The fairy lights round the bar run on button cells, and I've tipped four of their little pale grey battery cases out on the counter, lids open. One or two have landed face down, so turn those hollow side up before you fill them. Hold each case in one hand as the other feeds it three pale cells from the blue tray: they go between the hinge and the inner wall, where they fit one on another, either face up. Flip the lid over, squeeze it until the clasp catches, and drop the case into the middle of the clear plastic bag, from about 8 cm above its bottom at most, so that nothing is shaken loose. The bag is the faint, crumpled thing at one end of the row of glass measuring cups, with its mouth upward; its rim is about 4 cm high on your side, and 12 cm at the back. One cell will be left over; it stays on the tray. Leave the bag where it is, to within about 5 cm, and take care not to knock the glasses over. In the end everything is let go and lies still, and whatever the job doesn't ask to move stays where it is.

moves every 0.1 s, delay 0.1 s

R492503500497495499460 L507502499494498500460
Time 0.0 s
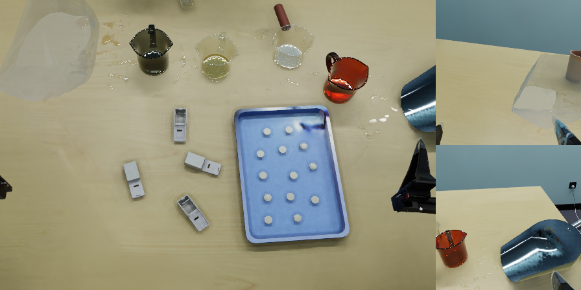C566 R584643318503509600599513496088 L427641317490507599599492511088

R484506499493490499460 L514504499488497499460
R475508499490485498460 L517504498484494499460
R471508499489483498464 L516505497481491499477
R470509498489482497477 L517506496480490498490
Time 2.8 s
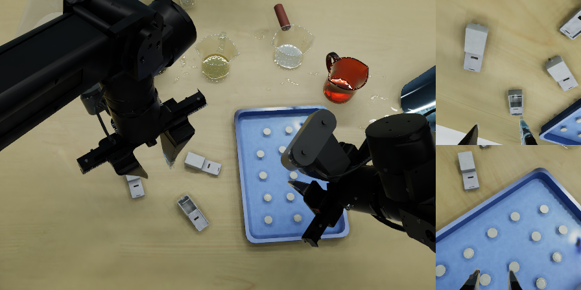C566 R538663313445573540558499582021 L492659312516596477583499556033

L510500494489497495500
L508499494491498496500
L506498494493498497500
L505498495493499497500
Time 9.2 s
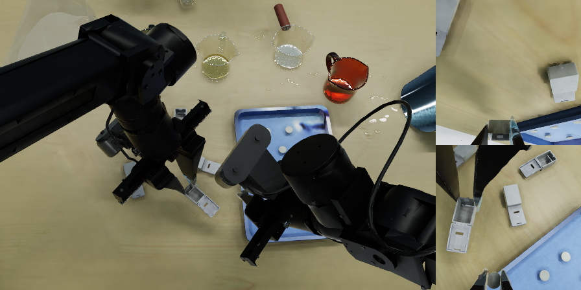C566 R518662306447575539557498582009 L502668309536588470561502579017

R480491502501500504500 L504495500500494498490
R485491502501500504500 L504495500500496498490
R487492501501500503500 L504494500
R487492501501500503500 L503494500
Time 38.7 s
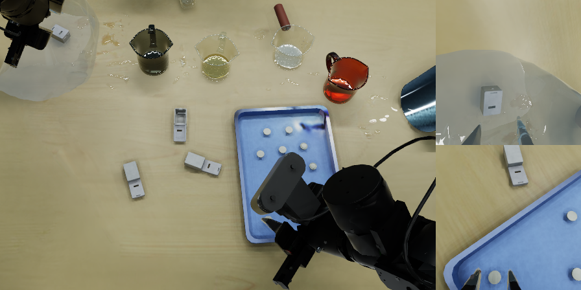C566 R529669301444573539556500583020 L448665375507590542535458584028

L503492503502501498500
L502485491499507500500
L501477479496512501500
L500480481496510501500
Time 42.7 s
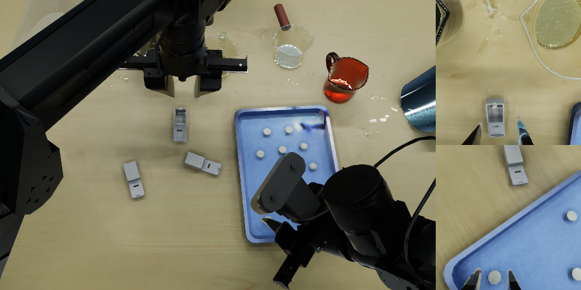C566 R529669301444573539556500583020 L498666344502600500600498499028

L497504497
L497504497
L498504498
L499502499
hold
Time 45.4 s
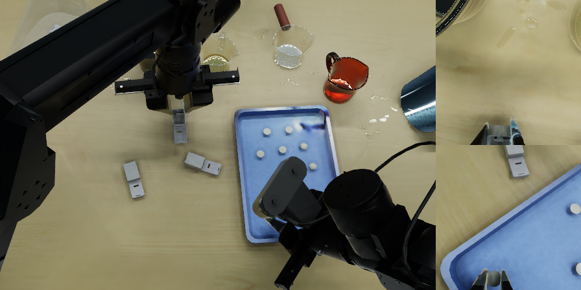C566 R530669301445574539557500582009 L497670339499600499598501521018

R500493502 L506488470500476499490
R499496503 L506493467500476499490
R498495504 L508494467501476498490
R498494504 L509495467502476498490
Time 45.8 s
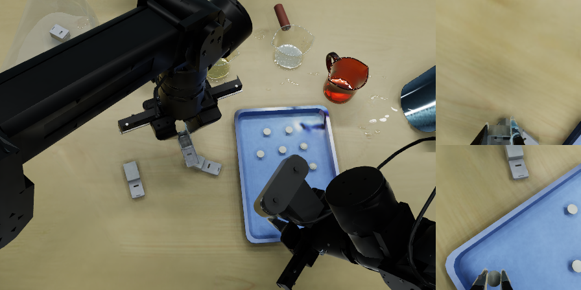C566 R530669300445574538557500582009 L498668328498600498590503544018

R498494504 L509496467502476498490
R499496503 L508500469501476498490
R500498502 L507504471501476498490
R500498501 L507511477501477498490
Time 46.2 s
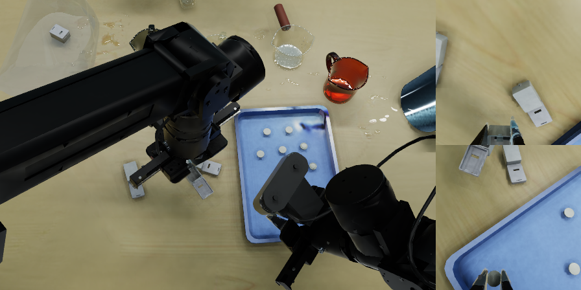C566 R530668301445574539557499582009 L500668315498600499574503568018

L507515481501479498490
L506517490501487498490
L505516497501494498490
L504508501501498498490
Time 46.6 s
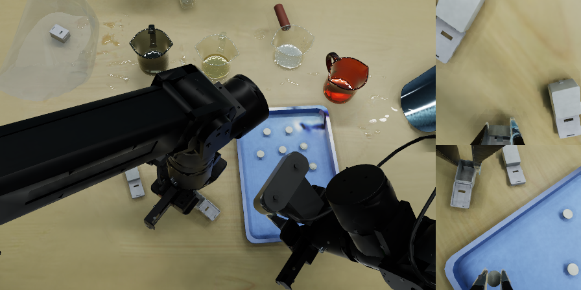C566 R530668301445573539557499582009 L502675309498600500557501582018

L503503500
L503500499500500499514
L502500499500500499511
L502500499500500499508
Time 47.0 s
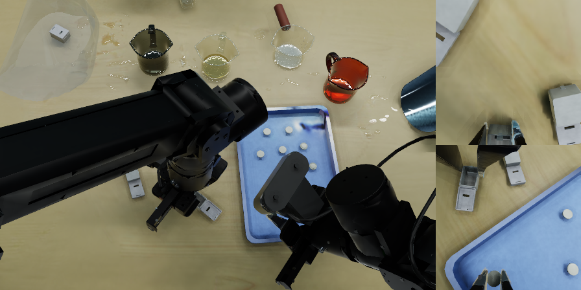C566 R530668301445573539557499582009 L502676309499600500557501582028

L502499499
L502499499
hold
L502500499496500494500
L502500499492500489500
L502499498489501485500
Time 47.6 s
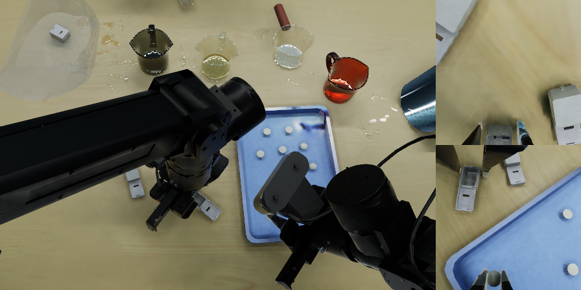C566 R530668301445573539557499582009 L502676309502600498556500583028

L503499498488502484500
L503500497488502483500
L503500497488501483500
L503500497489501485500
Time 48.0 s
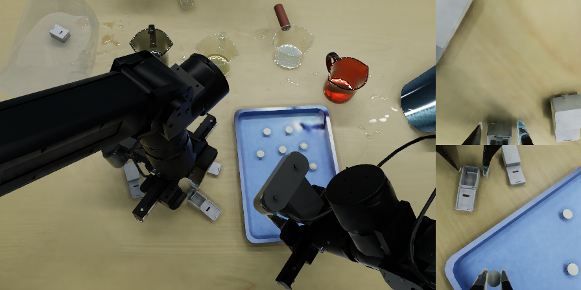C566 R530668301445573539557499582009 L502676310522596485555501583028

L504500497490502486500
R494486501 L503500497494502491500
R489472503 L503500497497502495500
R490473502 L502501498
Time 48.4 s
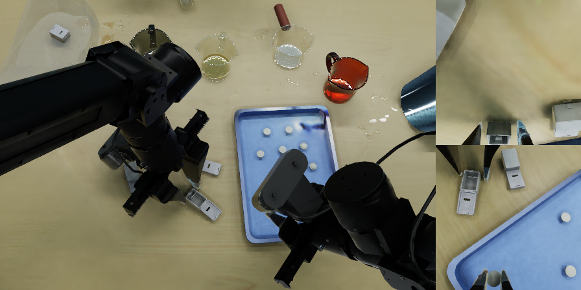C566 R527662302444572540557499582009 L502676309535591476556500583028

R483488502 L502501498499501499481
R474498504 L501501498499501499481
R468497507 L501501498498500500490
R474495508 L501501498498500500492
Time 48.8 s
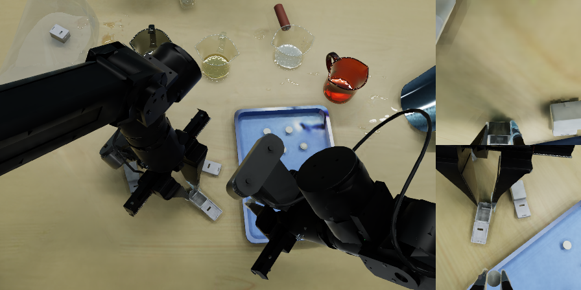C566 R519659303445574539557499582009 L503676309536590476556499583018

R479500506 L500494499499500500492
R482504505 L499489499500500500492
R484505504 L500486500
R486503504 L501484502
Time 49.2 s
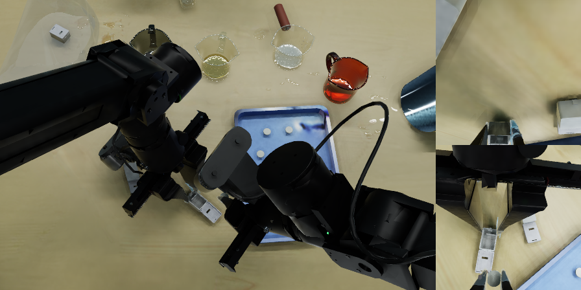C566 R512660305445574539557499582009 L503674308535590474556502583018

R491502503 L502488502
R496500502 L501489501
R498499501 L501489502
L501487502
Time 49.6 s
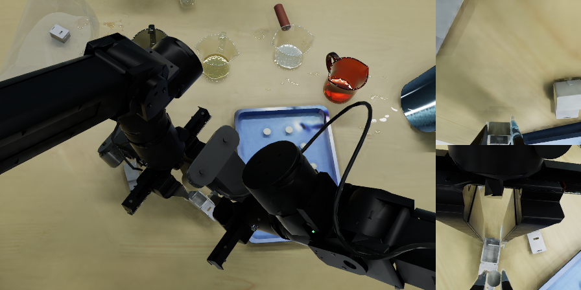C566 R509660305445574539557499582009 L503671308535590474557502582018

L501487502
L501487502
L501490502
L501493502
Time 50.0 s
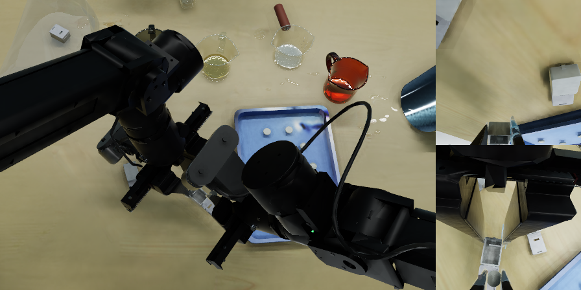C566 R509660305445574539557499582009 L503668309535590474557501582018

L500494502
L501495502
L501495502
L501495502
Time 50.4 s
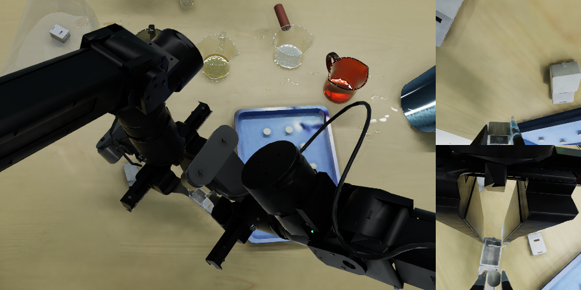C566 R509660305445574539557499582009 L503668308535590474557501582018

L501496502
L500498501
hold
hold
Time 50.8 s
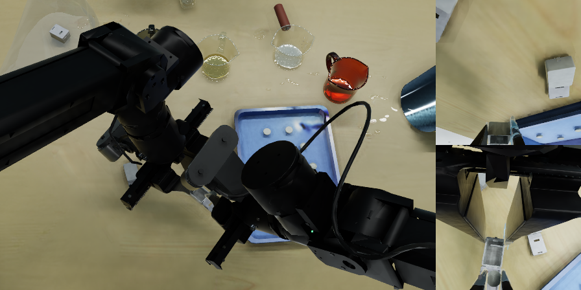C566 R509660305445574539557499582009 L503667309536590475556500583018

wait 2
R494504503
R489508506
R489509506
R493508505
R496504502
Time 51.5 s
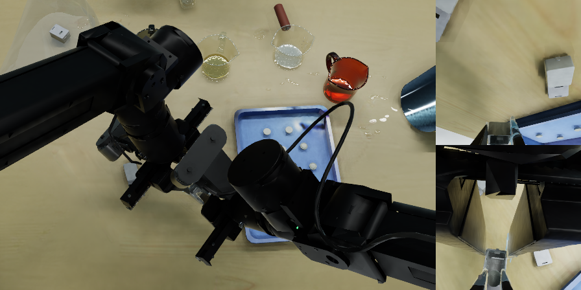C566 R506663307445574539557499582009 L503667309536590475556500583018

R499501501
R500500500500500500505
R501500500500500500505
hold
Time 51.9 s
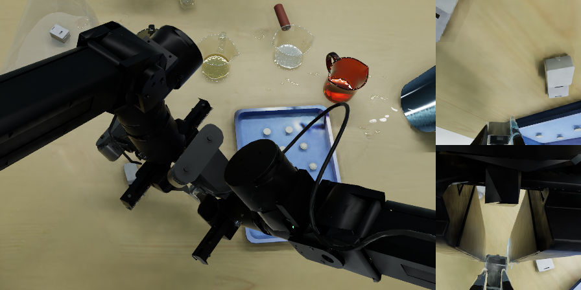C566 R505663307445573539557499582012 L503667309536590475556500583018

hold
hold
hold
R511494501500500500507
R521487503500499500507
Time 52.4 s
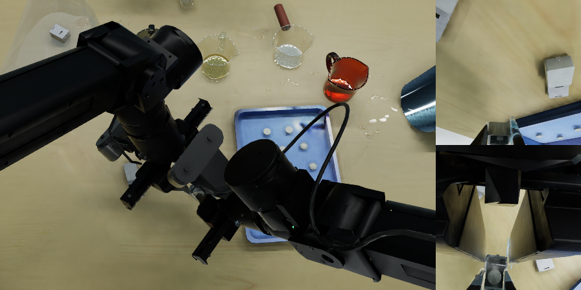C566 R506663308444573540557499582016 L503667309536590475556500583018

R527494512
R527506518
R526513521499498498500
R522513520
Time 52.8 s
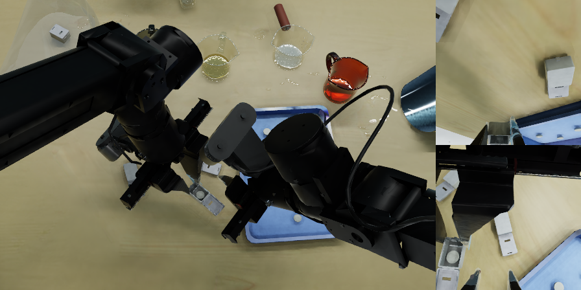C566 R517662316445573541559499581020 L503667309536590475556500583018

R517512518500497500500
R513510514499497501500
R510508510499497501500
R508507508500497501500
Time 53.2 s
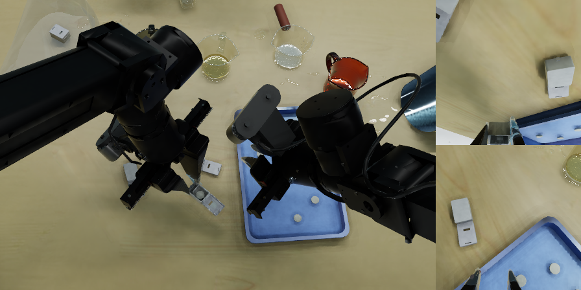C566 R523665323446574540559499581020 L503667309536590475556500583018

R503504503
R502504502
R502505502
R503506503
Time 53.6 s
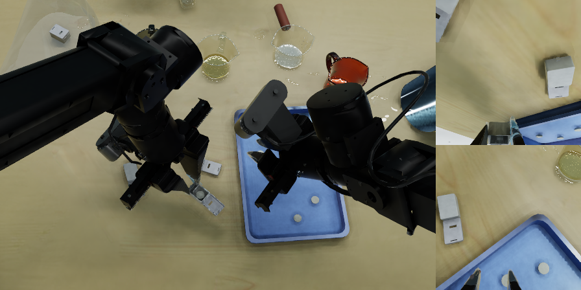C566 R525667325445573540558499581020 L503667309536590475556500583018

R503506502
R503505502
R503506502
R501505501
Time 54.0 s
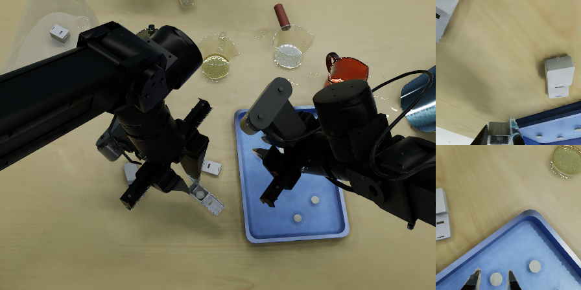C566 R526668327445573540558499581020 L503667309536590475556500583018

R499503499
R498501498
R498501497
R498501497
R498501497
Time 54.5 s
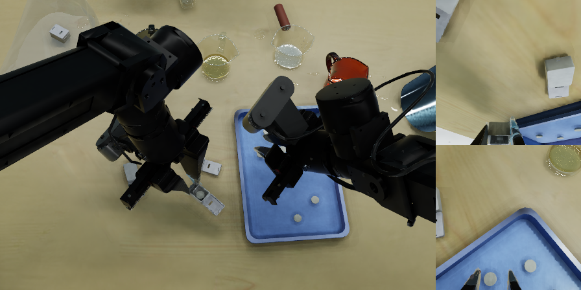C566 R527669327445573540558499582020 L503667309536590475556500583018

R499501498
hold
hold
hold
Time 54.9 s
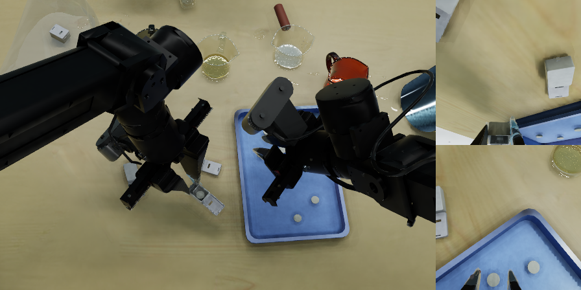C566 R527669327444573539557500582020 L503667309536590475556500583018

hold
R502508498
R503516497
R502517498
R500511501
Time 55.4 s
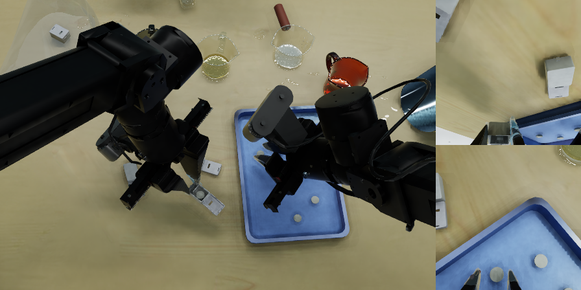C566 R528674325444574538557500582020 L503667309536590475556500583018

R499504502
R501503502
R502503501500501498487
R502503501500501498487
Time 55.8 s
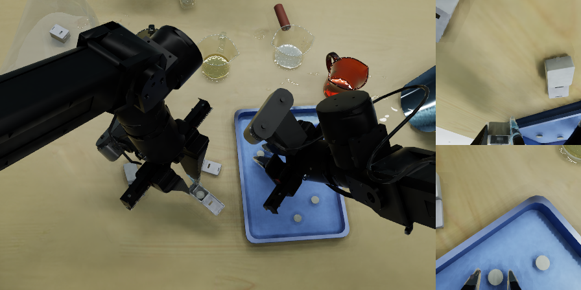C566 R527674326443572539557500582014 L503667309536590475556500583018

R501504499499501499493
R502503499
R502503499
R502503499
R499486497
R497469495
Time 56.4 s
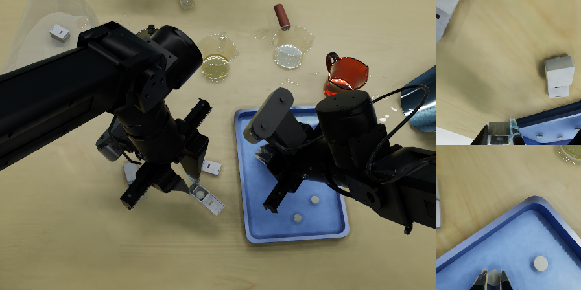C566 R527674326444573539557500582009 L503667309536590475556500583018

R484460482
R472459472
R470475467
R477487475
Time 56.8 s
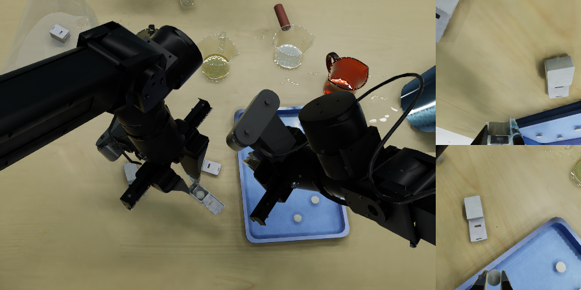C566 R519662316444574538555499584009 L503667309536590475556500583018

R483493482
R486493487
R488493490
R490494492
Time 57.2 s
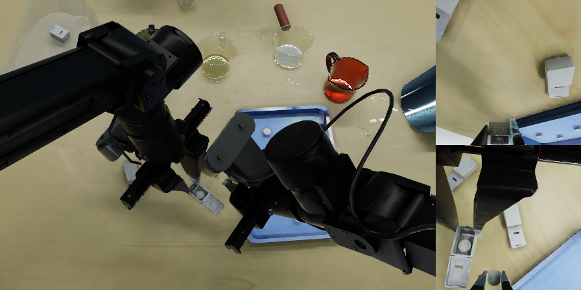C566 R513661309445574538556499583009 L503667309536590475556500583018

R491494494
R493494496
R493495497
R493495497
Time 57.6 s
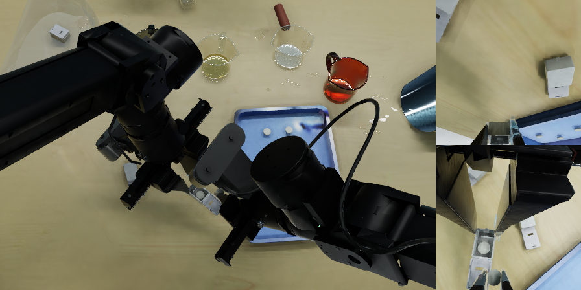C566 R511661306445574538556499583009 L503667309536590475556500583018

R493495497
R492494497
R494494499
R496494502
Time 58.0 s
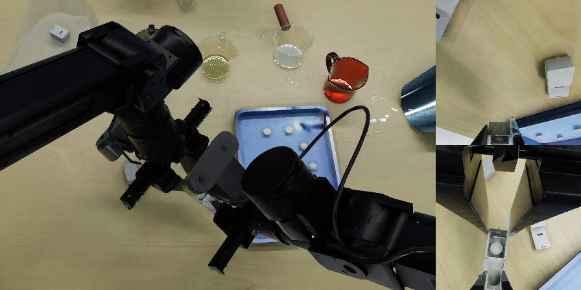C566 R510661304446575538556499583009 L503667309536590475556500583018

R497493504
R497493503
R497493503
R497493503
R498494503
R498495502
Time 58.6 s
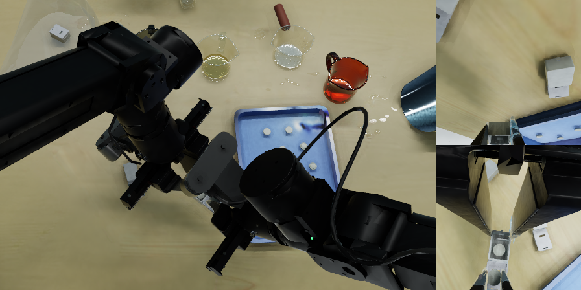C566 R509661304445574538557499582009 L503667309536590475556500583018

R499497501
hold
hold
hold
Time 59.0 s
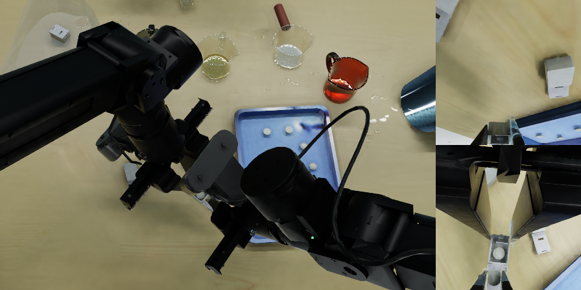C566 R509660304444573539557499582009 L503667309536590475556500583018

hold
R495503505
R490507510
R490510510
R493510506
R496506502
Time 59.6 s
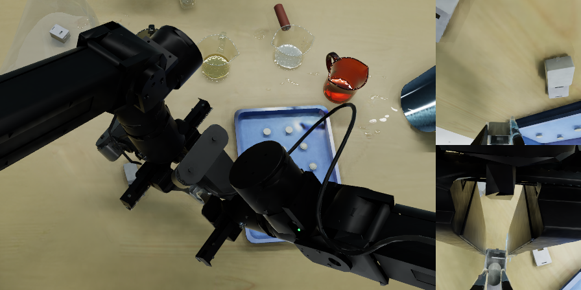C566 R506663307445573540558499582009 L503667309536590475556500583018

R498502501
R500501500500499499505
R500502499500499499505
R500503499
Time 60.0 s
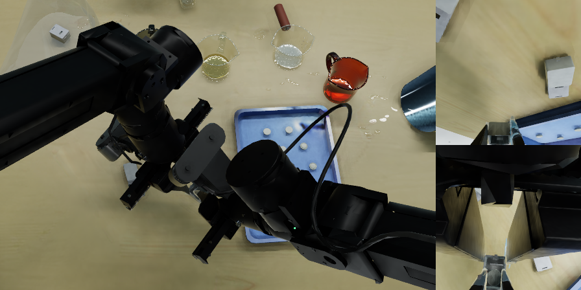C566 R505663308444573540558499582013 L503667309536590475556500583018

R501503499
R501503499
R500502499
R513495494499499500507
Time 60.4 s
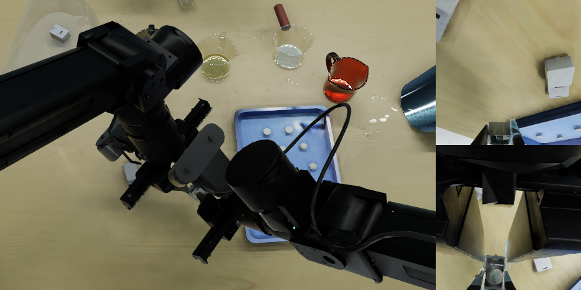C566 R505663308444573540557499582013 L503667309536590475556500583018

R526488490499499500507
R521490491
R523501492
R532509492
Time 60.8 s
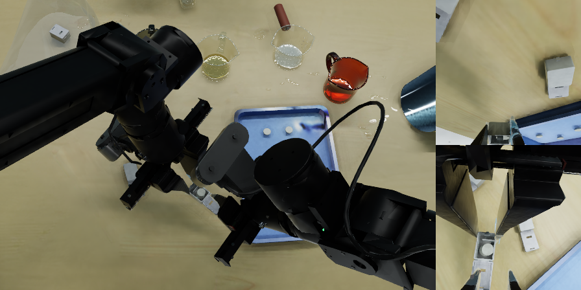C566 R513660305444573539557499582020 L503667309536590475556500583017

R539509493
R525506495
R523508494
R524510493
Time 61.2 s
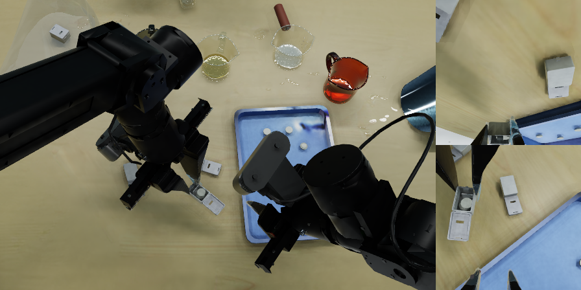C566 R525662304444573540557499582020 L503667309536590475556500583017

R526510494
R520509494
R515507495
R512507495
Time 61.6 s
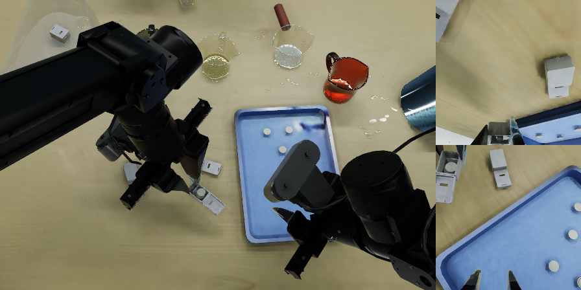C566 R533665304444573540558499582020 L503667309536590475556500583017

R510506495
R508506495
R506505496
R506505496
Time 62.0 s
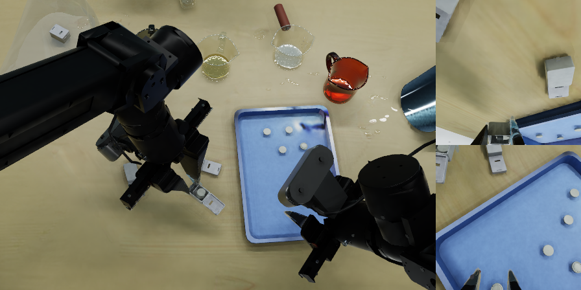C566 R537667303444573540557499582020 L503667309536590475556500583017

R506505496
R506506496
R503504496
R500502497
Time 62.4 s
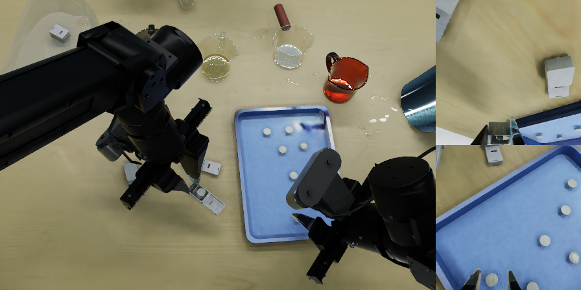C566 R540669303444573540557499582020 L503667309536590475556500583017

R499501497
R499501497
R499501498
R499501498
R500501498
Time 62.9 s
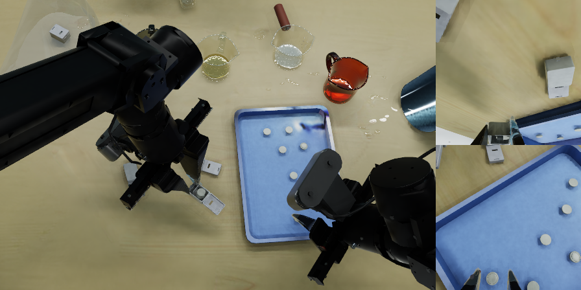C566 R539669303444573539557499582020 L503667309536590475556500583017

hold
hold
hold
hold
